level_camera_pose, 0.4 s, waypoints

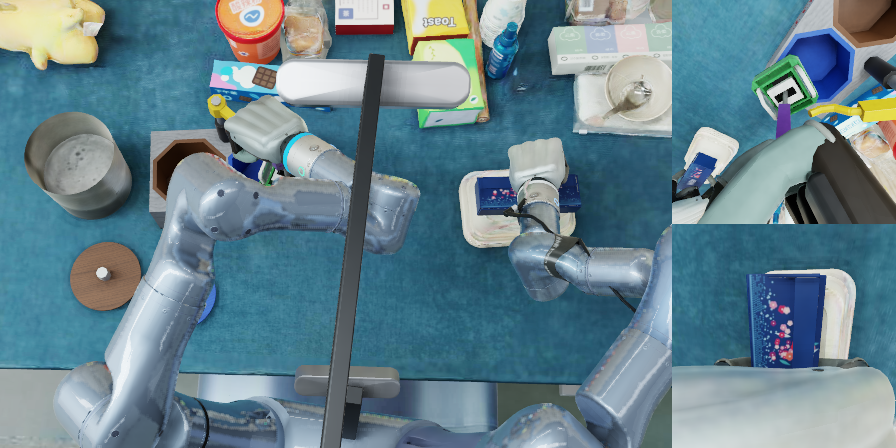R 308 1261 445, 1 98 -21, -5 21 98, 55, tips -18 94 127, -28 140 137, -31 81 85, -49 78 81, -63 79 64. L -81 1116 463, 26 95 15, -62 4 78, 11, tips 14 102 111, 35 116 132, 29 80 71, 47 78 67, 63 84 55. Camera 1356, 0 95 30, 100 0 0
R577815361501598479495521598055t500500500i500500500m500500500r500500500l500500500 L480779366526595515438504578011t500500500i500500500m500500500r500500500l500500500

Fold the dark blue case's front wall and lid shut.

R577815361501598479495521598042 L479780365523596518429504571000i500499500
